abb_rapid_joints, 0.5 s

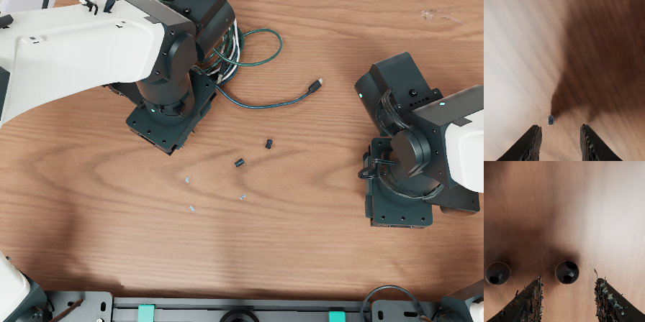R joints 25 78 31 -42 -1 115, 164 -177 32, -1 0 -100, -100 1 1, 34. L joints -33 105 59 -45 1 -90, 252 90 30, -1 -1 -100, 84 -54 -1, 28. Camera -8 -9 685, 32 2 -95, 3 -100 -1
T_ROB_R: MoveAbsJ [25.0,78.2,31.2,-42.0,-0.6,115.4], vmax, fine, tool0;
T_ROB_R: g_MoveTo 34.2;
T_ROB_L: MoveAbsJ [-33.4,104.6,59.5,-45.2,1.4,-90.3], vmax, fine, tool0;
T_ROB_L: g_MoveTo 27.7;

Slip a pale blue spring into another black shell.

T_ROB_R: g_MoveTo 34.8;
T_ROB_L: MoveAbsJ [-33.5,104.4,58.1,-44.7,1.1,-90.5], vmax, fine, tool0;
T_ROB_L: g_MoveTo 27.0;
